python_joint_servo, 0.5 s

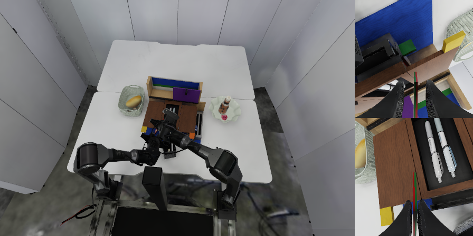R joints 60 106 -88 -33 50 98, 311 60 221, 61 22 -76, -22 -88 -43, 3. L joints -69 91 -47 67 58 94, 268 95 166, 78 11 -62, 21 88 42, 21. Camera -158 -44 1065, 52 3 -85, 9 -100 3
right.servo_j([1.054, 1.857, -1.542, -0.580, 0.865, 1.702])
right.gripper.move(0.003)
left.servo_j([-1.208, 1.589, -0.828, 1.162, 1.019, 1.643])
left.gripper.move(0.021)

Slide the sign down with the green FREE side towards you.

right.servo_j([1.060, 1.854, -1.542, -0.565, 0.862, 1.685])
right.gripper.move(0.000)
left.servo_j([-1.240, 1.572, -0.837, 1.127, 1.063, 1.660])
left.gripper.move(0.022)
